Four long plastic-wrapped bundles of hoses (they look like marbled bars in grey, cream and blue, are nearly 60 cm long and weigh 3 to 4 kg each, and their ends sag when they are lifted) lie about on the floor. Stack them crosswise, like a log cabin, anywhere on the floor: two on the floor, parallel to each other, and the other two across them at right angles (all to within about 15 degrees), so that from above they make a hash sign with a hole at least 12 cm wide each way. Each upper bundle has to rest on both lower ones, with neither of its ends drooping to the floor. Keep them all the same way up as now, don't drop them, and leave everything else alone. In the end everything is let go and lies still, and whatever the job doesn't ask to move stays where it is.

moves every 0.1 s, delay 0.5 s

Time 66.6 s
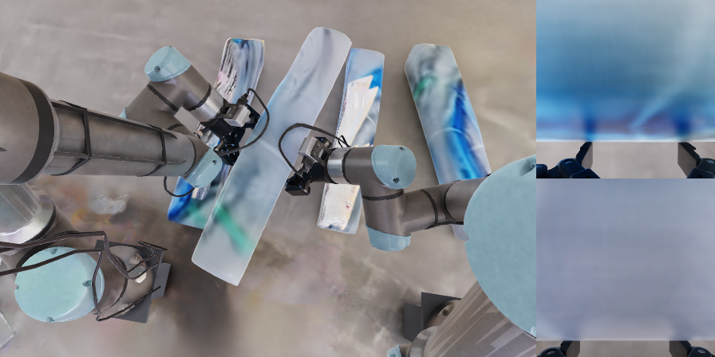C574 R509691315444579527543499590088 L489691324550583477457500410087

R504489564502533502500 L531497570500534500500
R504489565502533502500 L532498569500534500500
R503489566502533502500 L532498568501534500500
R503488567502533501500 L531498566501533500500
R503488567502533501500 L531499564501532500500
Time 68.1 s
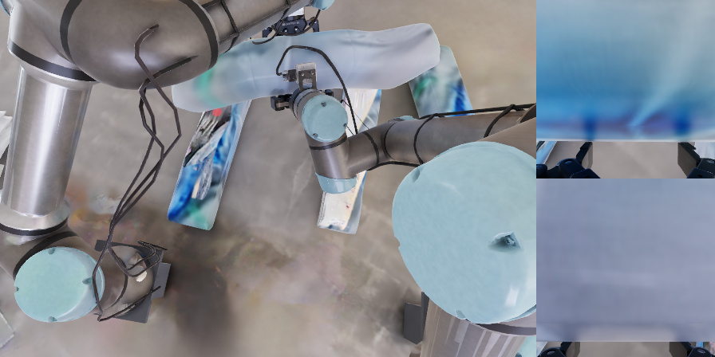C574 R516686364492578562599500511088 L513685387506586449401500488087

R501526518501506500500 L507533507499506500500
R501527513502504500500 L505533503499503501500
R500525510 L503531499
R500523508 L502528498
R500518507 L502523497
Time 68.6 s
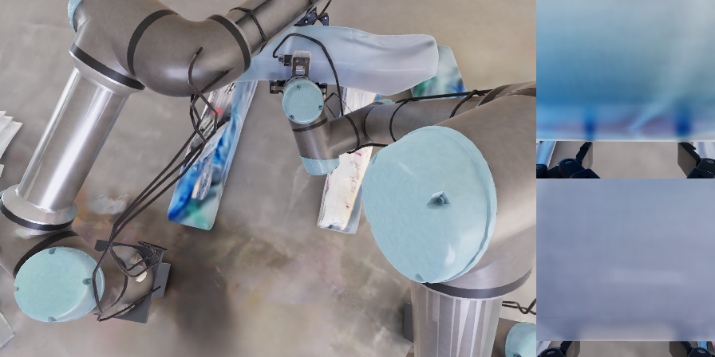C574 R517692375504578562600501493088 L518691398497586450400500506087

R500514506 L502518496
R500509504 L502514494
R500506503 L502512493
R500503503 L502508493
R499501503 L502507494
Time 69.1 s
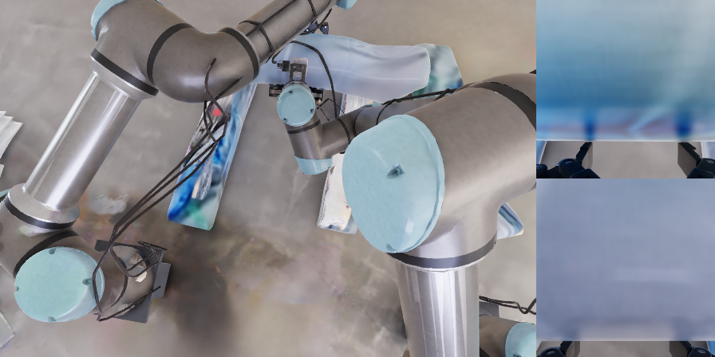C574 R517702377507578562599500489088 L519701400494586450401499510087

R499498504 L502504494
R500497504 L502502495
R500496505 L502501495
R500495505 L502501495
R500495505 L502500495
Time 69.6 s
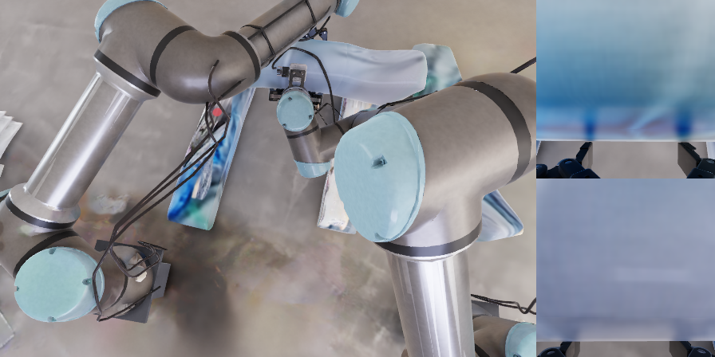C574 R517706377507578562599500489088 L519706399494587450401499510087

R500494505 L502500495
R500494505 L502499496
R500494505 L502499496
R500494505 L502499496
R500494505 L502499496
R500494505 L502499496
R500494505 L502499496
R500494505 L502499496
